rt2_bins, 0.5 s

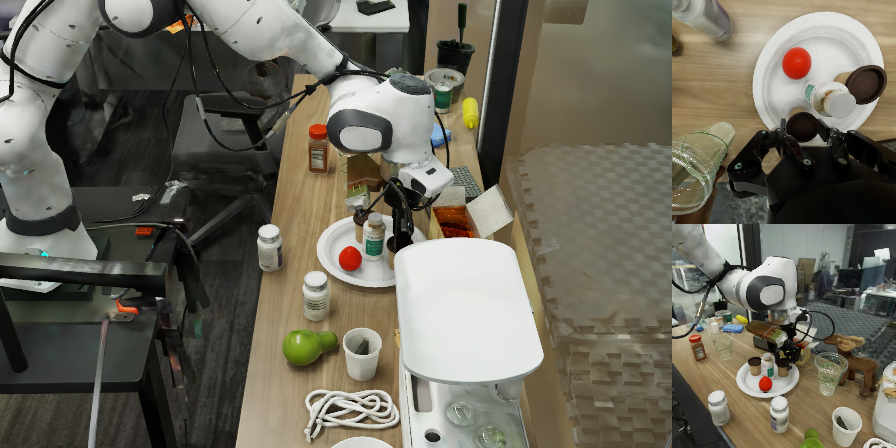R 664 1 46, 0 -1 -100, -1 100 -1, 51. Camera 582 -1122 973, -3 79 -61, 100 4 0

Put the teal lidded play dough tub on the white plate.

0 128 128 128 128 128 128 142
